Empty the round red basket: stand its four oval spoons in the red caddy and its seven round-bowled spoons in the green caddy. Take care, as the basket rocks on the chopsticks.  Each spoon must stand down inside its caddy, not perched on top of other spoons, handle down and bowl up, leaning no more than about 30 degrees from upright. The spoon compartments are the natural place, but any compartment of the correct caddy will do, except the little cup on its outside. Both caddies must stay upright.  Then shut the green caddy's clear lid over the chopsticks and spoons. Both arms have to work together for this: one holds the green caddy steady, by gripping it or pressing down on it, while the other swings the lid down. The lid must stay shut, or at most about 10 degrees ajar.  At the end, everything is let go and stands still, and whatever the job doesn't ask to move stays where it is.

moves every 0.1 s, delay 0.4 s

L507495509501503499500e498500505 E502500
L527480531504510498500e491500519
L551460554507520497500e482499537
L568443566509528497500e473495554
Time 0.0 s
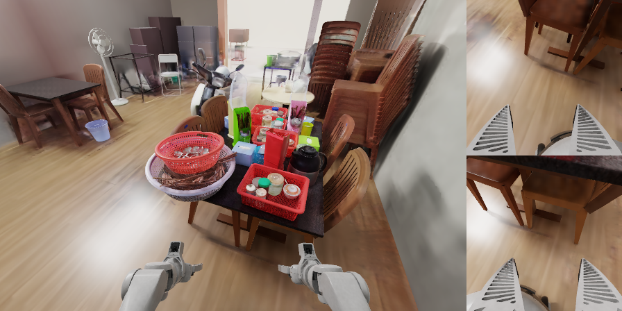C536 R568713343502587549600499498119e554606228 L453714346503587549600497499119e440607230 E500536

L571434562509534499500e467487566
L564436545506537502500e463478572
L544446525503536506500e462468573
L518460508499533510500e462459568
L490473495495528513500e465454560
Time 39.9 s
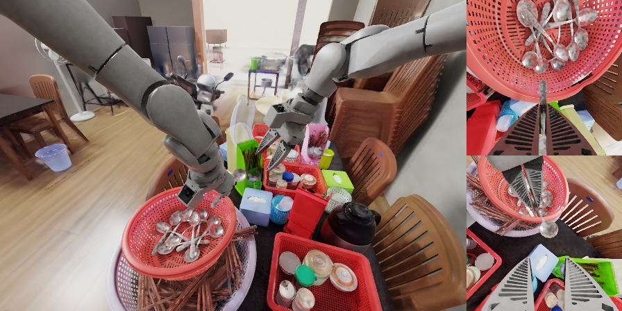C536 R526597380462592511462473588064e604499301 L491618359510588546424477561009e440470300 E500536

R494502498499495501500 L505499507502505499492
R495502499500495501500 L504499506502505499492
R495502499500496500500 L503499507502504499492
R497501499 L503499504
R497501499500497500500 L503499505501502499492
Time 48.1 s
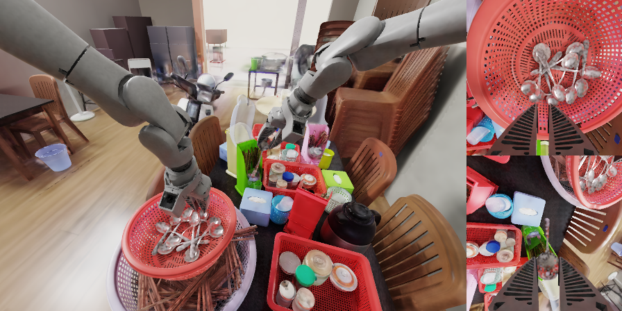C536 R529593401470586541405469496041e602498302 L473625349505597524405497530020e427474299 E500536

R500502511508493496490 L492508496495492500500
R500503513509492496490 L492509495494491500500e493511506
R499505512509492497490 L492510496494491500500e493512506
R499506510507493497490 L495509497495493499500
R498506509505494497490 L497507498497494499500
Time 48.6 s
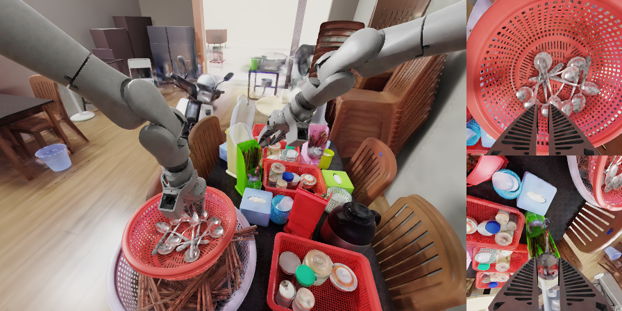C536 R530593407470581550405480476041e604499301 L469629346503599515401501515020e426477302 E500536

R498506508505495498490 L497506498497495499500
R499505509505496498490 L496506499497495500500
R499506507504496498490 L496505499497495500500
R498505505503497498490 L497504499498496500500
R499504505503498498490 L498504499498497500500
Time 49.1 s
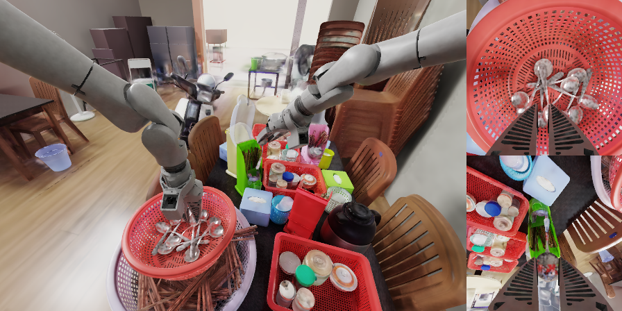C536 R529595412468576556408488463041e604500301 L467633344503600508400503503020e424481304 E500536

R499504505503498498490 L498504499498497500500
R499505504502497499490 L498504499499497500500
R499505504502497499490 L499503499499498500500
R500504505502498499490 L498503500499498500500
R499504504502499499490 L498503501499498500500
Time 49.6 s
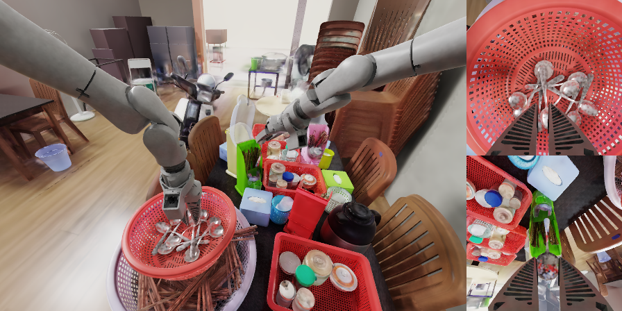C536 R529596415467574559409493459041e604501302 L466635344503600505400503498020e424483305 E500536

R500503504502499499490 L498502500498498500500
R500503503502499498490 L499502499
R500504502 L499502499499498500500e496505501
R500504502501498499490 Le496504501
R501504503 L500502500
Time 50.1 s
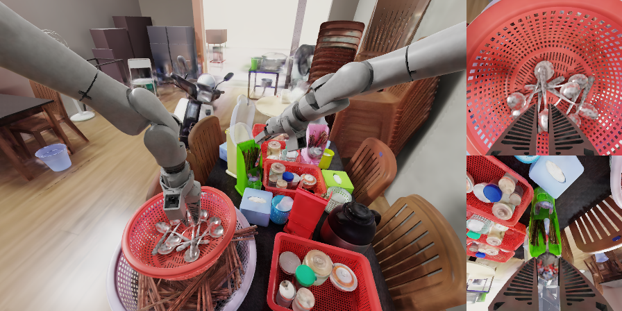C536 R528597416466572560411495455041e603503303 L466636344503600503400503495020e424484306 E500536

R501503504502499499490 L500502501499498500500
R500502504 L500502501
R500503502501499499490
R500503503501499499490 L500501500499498500500
R500503504502499499490 L500501500
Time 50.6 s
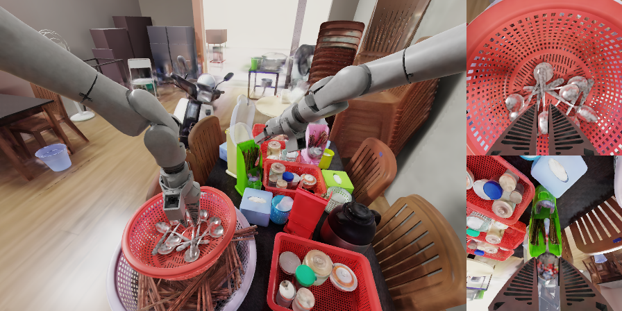C536 R528598417465571561412497453041e603503303 L465637343503600502400503493020e423485306 E500536

R500503503502498499490 L500502501
R500503502
R500503501 L500501501499498500500
R501502502
R500501501
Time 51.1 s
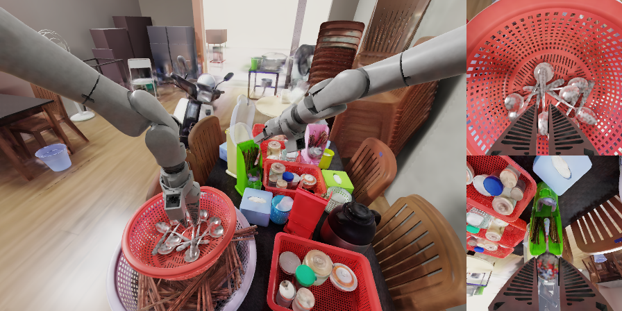C536 R527599419465570562412499452041e603504304 L465637343503600501401503490020e423486307 E500536

hold
hold
hold
hold
hold
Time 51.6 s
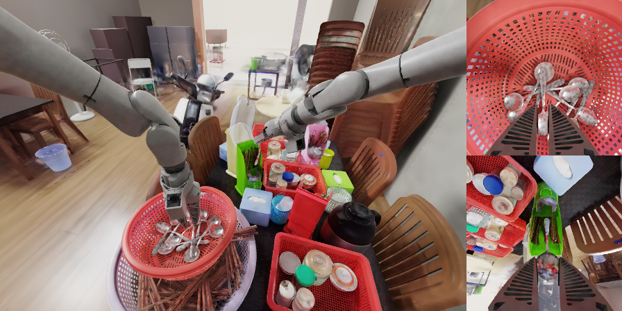C536 R527599419465570562413499451041e603504304 L465637343503600500401503489020e424486307 E500536

hold
R500505503502499500490 L500506500
R498509506503498501490 L500512500
R497513505502497501490 L501516501
R497513505502497502490 L501516502
R496513505503498502490 L501516502
R496513505503498502490 L501516503
R498509503 L501510503
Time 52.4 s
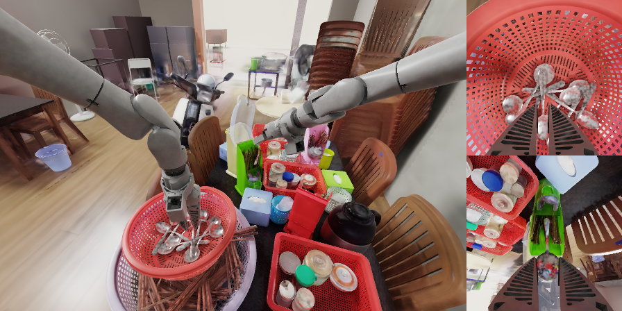C536 R527601420463568563414501449041e603506304 L465640342503600499401503489020e424488308 E500536

R499510501 L501507503
R498512500 L501506504
R498516500499499500490 L500507504
R498516500 L501507503
R499516501499500499490 L501507503
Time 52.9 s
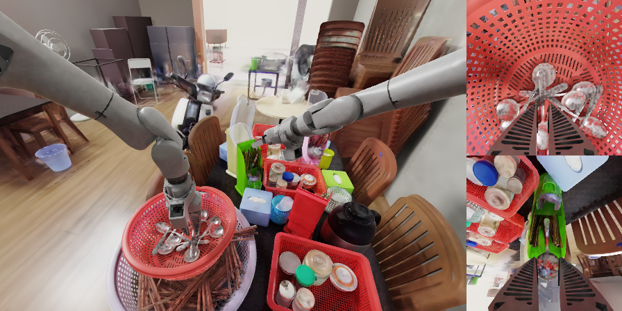C536 R526607423460565565415501447041e603511306 L465647342503600499401502489020e426492311 E500536

R498516500 L501506503
R498516500 L500506504
R500511500 L500504504
R501512501 L501502504
R500513502499500500490 L501501503
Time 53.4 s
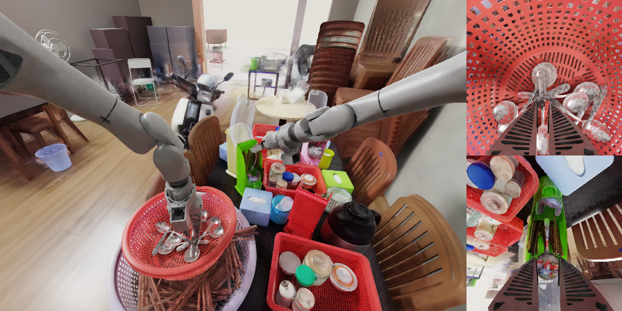C536 R525613423460566564416501446041e601515308 L466650342503600499401502489020e426494312 E500536

R500516501 L501501503
R499516500 L500500503
R498517499499500499490 L500500503
R498517499
R499516500
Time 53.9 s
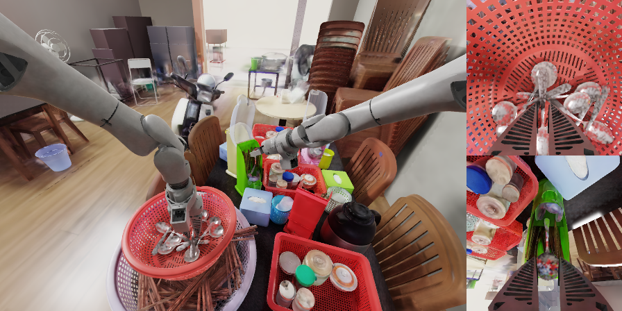C536 R525620424460566564416501446041e599519309 L466651342503600499401502489020e427495313 E500536

R500512500499501500490
R499512500 L500500500501500499480
R499514501 L500500500501500499480
R498516500498500500490 L499500499500500500494
R498516500 L500500500500500500494
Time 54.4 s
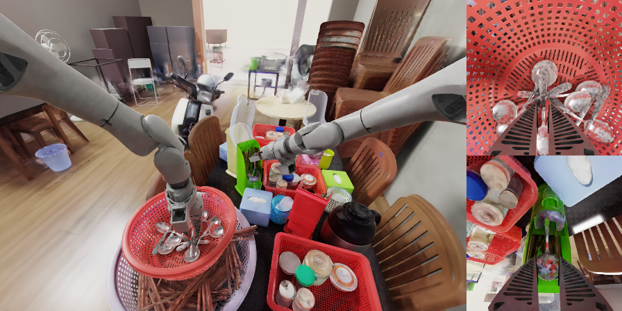C536 R525628424461567563416502446040e597523311 L466651343503600500401503489020e427495313 E500536

R498516500 L500500500500500500494
R498517499
R498517499
R499511499
R499505499499500501515 L500496499
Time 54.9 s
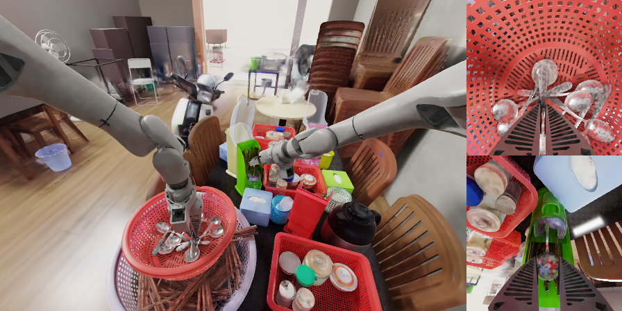C536 R525633425461568562416502446040e595527312 L466651343503600500401503489007e426495312 E500536

R499501500499501501515 L500491499
R499501500499501500514 L500488499
R499500499 L500487498
R503496496 L500486498
R504490493 L500485498
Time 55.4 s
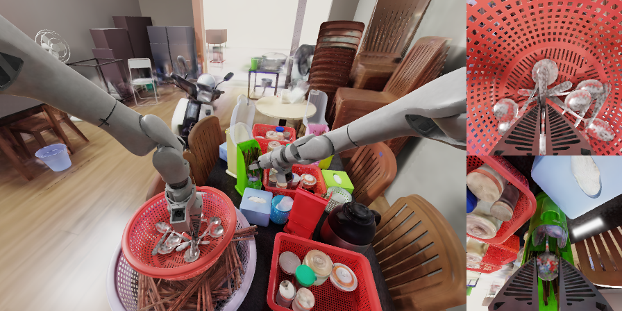C536 R524638425461568562416501446045e593530313 L466650344504600501401504489007e426494312 E500536

R506487493 L500485498
R506485494 L500484498
R506486494 L500484498
R506486493 L500484498
R506486493 L501484498
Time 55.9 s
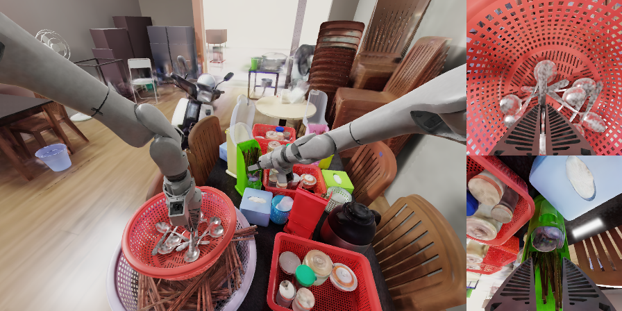C536 R525637423461569561416500446053e595528312 L466644344503600501401504489007e425490310 E500536

R506485493 L501484498
R503489496 L501489499
R503489497 L501489499
R504488495 L501487498
R505485494 L501484499
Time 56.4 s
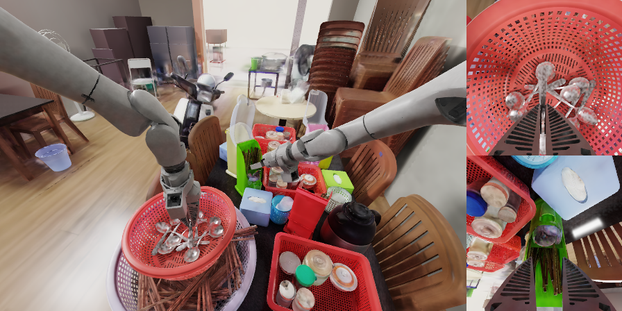C536 R527632419461569561416500446053e599522310 L466636343503600501401503488007e423485306 E500536

R505485494 L502483499
R505485494 L502483499
R506486493 L502484498
R506486493 L501484499
R505486493 L501484499
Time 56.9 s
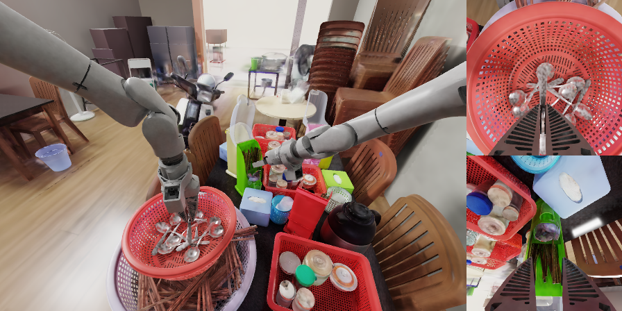C536 R529626416461569561416500446053e602517307 L465630343503600501401503488007e422482304 E500536

R504490496 L501488499
R502495499 L502494499
L502498498
L501499498
hold
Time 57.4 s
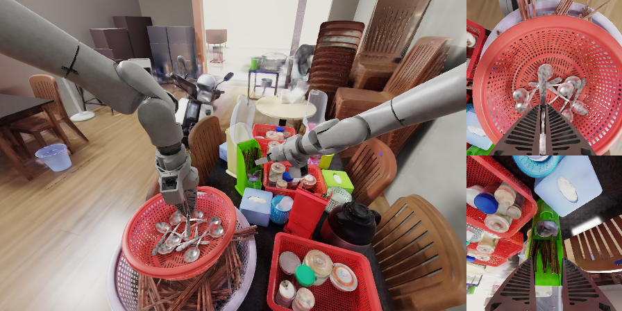C536 R531620412461569561416500446053e605512304 L465623343503600501401503488007e421478301 E500536

L501500498
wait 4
R500497494495503504500 L502497502503506501494
R500494489490507509500 L504495504507512502494
R497492492492506508500 L505495504506510501494
R497491492493506508500 L506495506507510501494
R496490489490507510500 L507494510509513502494
R496491492492506508500 L507495507507510501494
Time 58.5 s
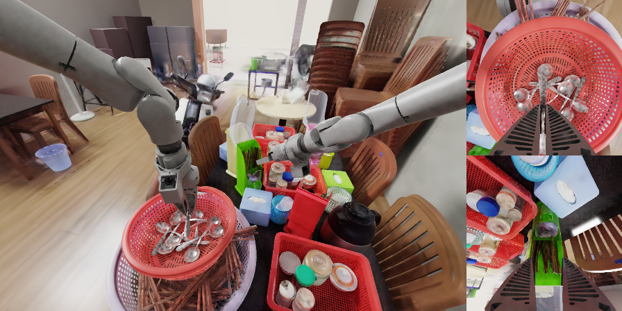C536 R532619410461571559413493451053e606510303 L466621343502600504400502497007e421477299 E500536

R497490494493506508500 L507495508507510501494
R498490491490508510500 L508494511509513502494
R498491493492506509500 L508495508507510501494
R498490494493506508500 L509495508506509501494
R497489492491508510500 L511495511508512501494
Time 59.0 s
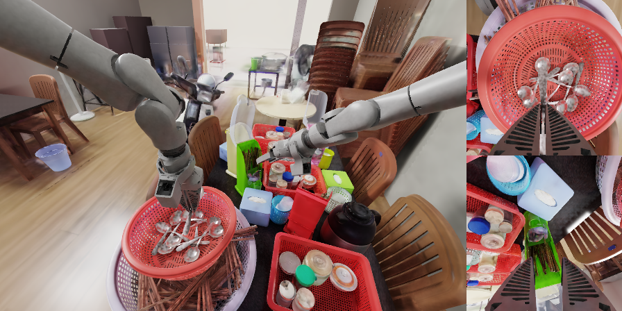C536 R532616406458573554411477461053e609509301 L468620345501599514401499514007e422474297 E500536

R497490494493506508500 L510496509507510501494
R498490495493506508500 L510496508506509501494
R496489493491507510500 L511494512508511501494
R497489494492506509500 L511495510507511501494
R498490494493506508500 L512495509506510501494
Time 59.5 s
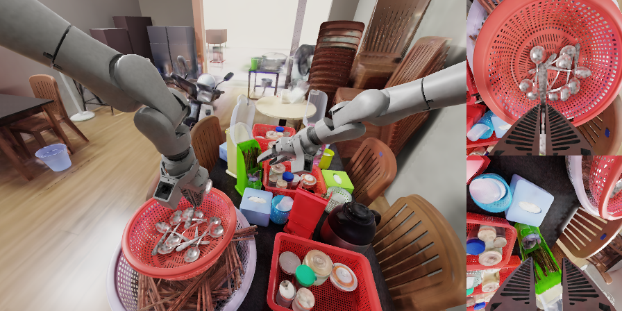C536 R531613401453575548412460477053e611509298 L471618349502597525406494532007e422472295 E500536

R497489493492507509500 L513495511507511501494
R498490493492507508500 L512495511507511501494
R499490494492507508500 L512496510507511501494
R498490494492507508500 L513495511507511501494
R499490494492507508500 L514496510507511501494
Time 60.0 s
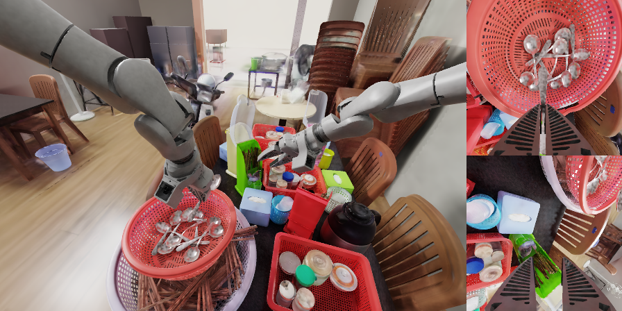C536 R531610396448574542416446493053e613509296 L476616353505593535413487548007e424471295 E500536

R499490494492507508500 L514496510507511501494
R499490494492507509500 L514496509506511501494
R499491494492507509500 L513497509506511501494
R500494497495505505500 L508498506504507500494
R501496497495504505500 L508499505504506500494
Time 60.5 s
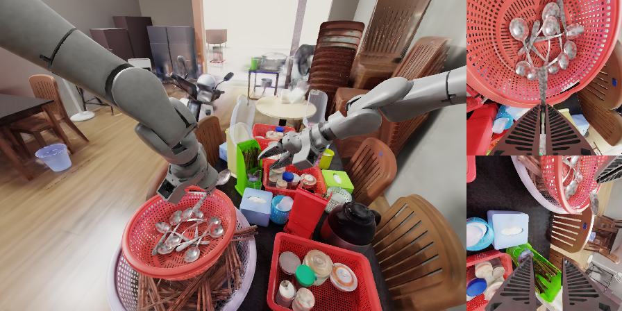C536 R530607392443573537425435511053e615510294 L481614358511589545424478562007e425470295 E500536

R500494494493506507500 L511498508505509501494
R501494493492507508500 L513498509506510501494
R500495495495504505500 L508499506504507500494
R499495495494504505500 L509499505504507500494
R499493494492506507500 L511497508505509501494
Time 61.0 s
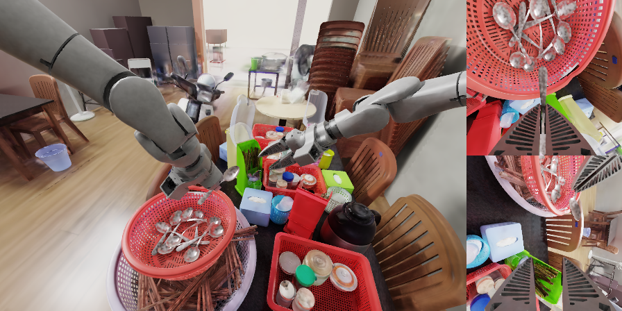C536 R530604389438570535434429525053e618511292 L486612362517584551435470570007e426470296 E500536

R501493493492507508500 L513497509505510501494
R501495496495505505500 L508499506504507501494
R500495495495505505500 L508498507504507501494
R499493494493506507500 L511497509505509501494
R500492494492507508500 L512497510506510501494
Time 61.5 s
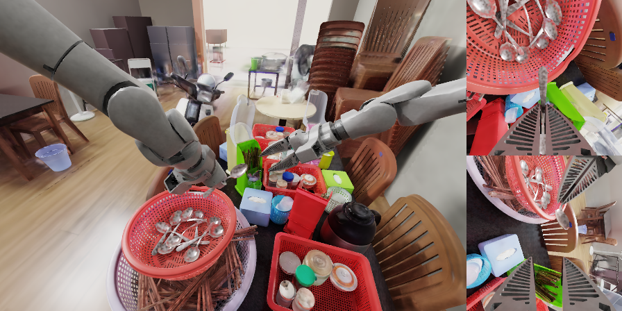C536 R529602385433567532445426540053e620512289 L490610366523580555447463576007e427471297 E500536

R500494496495504505500 L508499507504507500494
R500495495495504505500 L508499506504506500494
R499494494494505506500 L509497508505508500494
R499494494493506507500 L509497508505508501494
R499494496494505506500 L508498507504507501494
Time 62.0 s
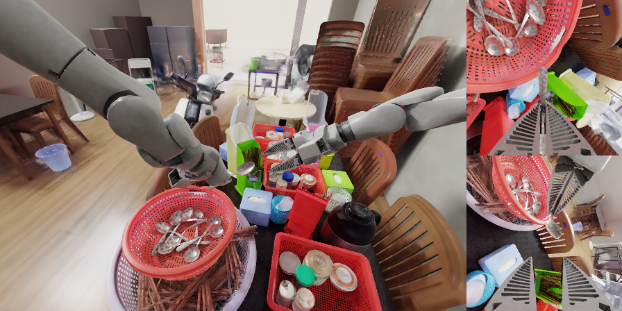C536 R530599382430564531457427552053e622514286 L495609370529576558459455579007e428472298 E500536

R500496498496503504500 L506499504502505500494
R500496498497503504500 L505499504502504500494
R500496497496504504500 L506498506503505500494
R500496496495504504500 L506499506504506501494
R500495498496504504500 L506499505503506501494
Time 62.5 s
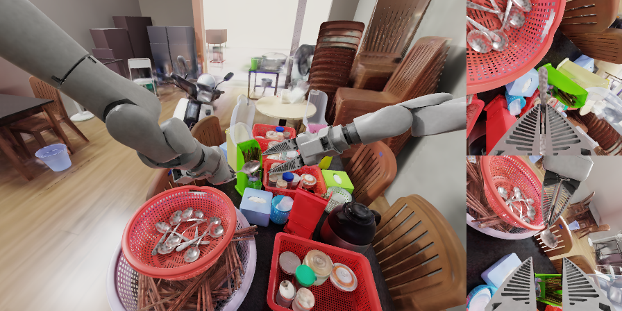C536 R529597379426560530467429562053e624515283 L498608373535572560470449580007e429473299 E500536

R501496499497504504500 L506499504502505500494e495505502
R501496499497504503500 L505499504502504500494e493506502
R501497500497503503500 L503499503502503500494
R500497500497503503500 L503500503502503501494
R500498499497503503500 L503500503502504501494
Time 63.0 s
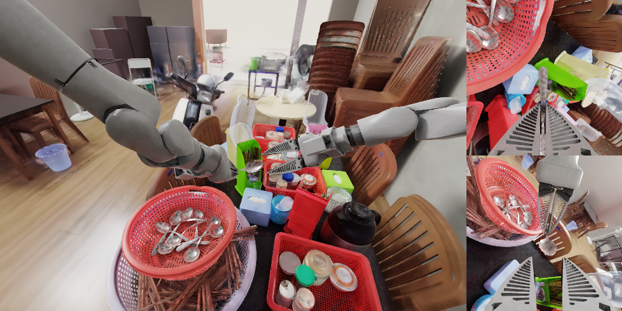C536 R529596376424557530475431568053e625516281 L501607375540569560477444580007e429474300 E500536

R501498499497502502500 L503500503502504500494
R501497500498502502500 L502500503501503500494
R501497501498502502500e503508495 L503499502501502500494
R500497501498502502500e503508494 L503499502501502500494
R501499501498503502500 L503499502502503500494e494505501
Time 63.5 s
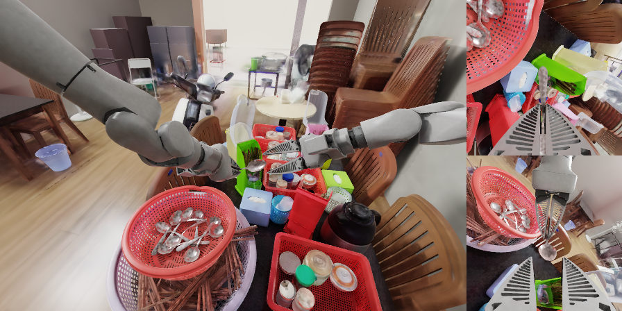C536 R529595375423556530481434572053e626517279 L503606377543567560482441579007e427475301 E500536

R500499500498503502500 L502500502502503500494e493506502
R500498500498502502500 L501501502
R501498500498502502500 L502500502501502501494
R501498500498502502500 L502499502501503501494
R501498500498502502500 L502500502501503501494
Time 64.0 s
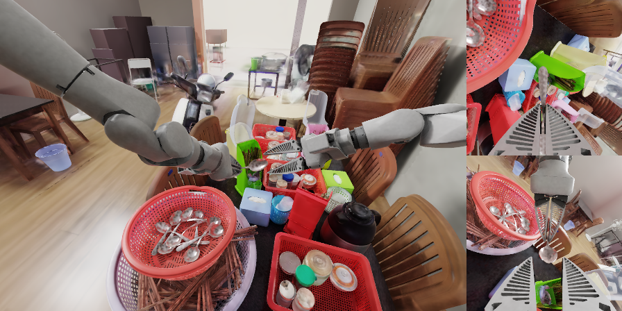C536 R529594374422555530484435574053e627519277 L504606378545566560486439578007e427476301 E500536

R500498501498502502500 L502500503
R500498501498502502500 L503500502501502500494e494505501
R501499500498502502500 L503500501501503500494e493505501
hold
hold
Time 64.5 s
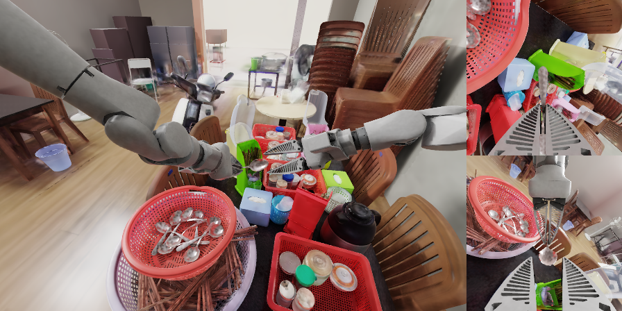C536 R529593373421553530487437577053e628519276 L505606379546565560489437577007e426477301 E500536

R500499502
R500499502
hold
hold
hold
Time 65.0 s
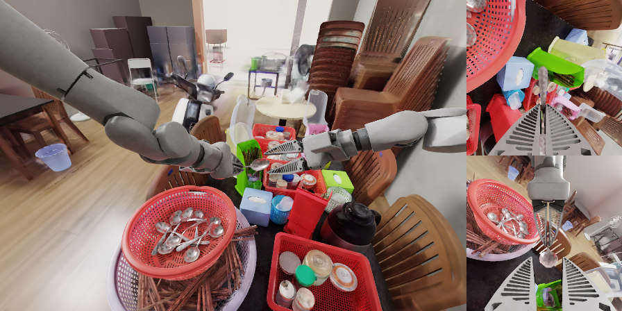C536 R529593373420552531489438578053e628520275 L506605379548565559490437577007e424478302 E500536

hold
R496503502
R491506504499501500500
R488508506
R487509505498501501500
R487509505
R488510506498501500500
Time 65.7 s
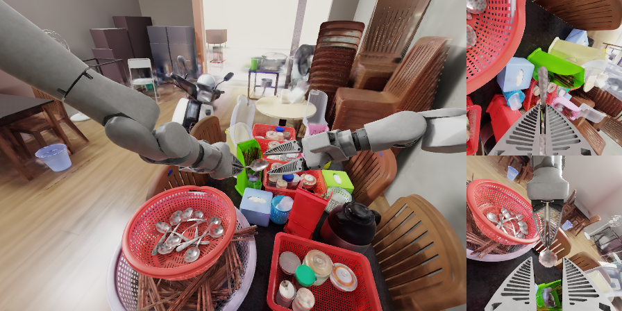C536 R528594374421552531490439579053e627520277 L505606379548565559491437577007e424478302 E500536

R489509506
R494505504 Le495503500
R498502503 Le495503500
R500500503500500501460
R500499503500500501460
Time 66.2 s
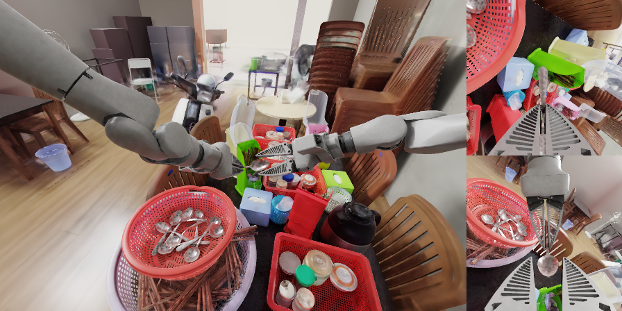C536 R522598376421553530492441580053e625520281 L505605379548565559491437577007e424478302 E500536

R499499501500500500464
R499499500500500500466
R499499500500500500466
R500500500500500500466
L500499500500500500521
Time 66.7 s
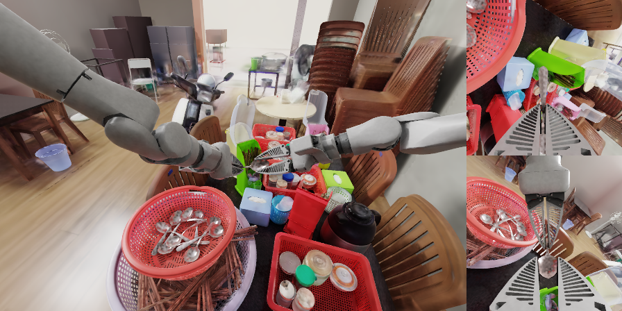C536 R521599377421553530492442581034e624520283 L505606379548565559491437577007e423479302 E500536

L500499500500500500521
L500500500500500500517
hold
hold
hold
